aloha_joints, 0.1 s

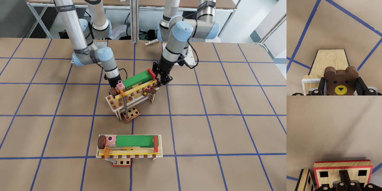R joints 106 -70 136 -184 -83 167, 454 -73 38, 41 24 -88, -51 86 -1, 0. L joints -97 -83 -123 -54 79 -129, 425 137 192, 13 -21 -97, 85 52 0, 50. Camera 869 24 809, -50 5 -87, 2 100 4
[-1.689, -1.457, -2.144, -0.936, 1.378, -2.245, 0.57, 1.848, -1.227, 2.376, -3.211, -1.456, 2.910, 0.00]

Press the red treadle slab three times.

[-1.689, -1.457, -2.144, -0.936, 1.378, -2.245, 0.11, 1.847, -1.225, 2.377, -3.209, -1.456, 2.909, 0.00]
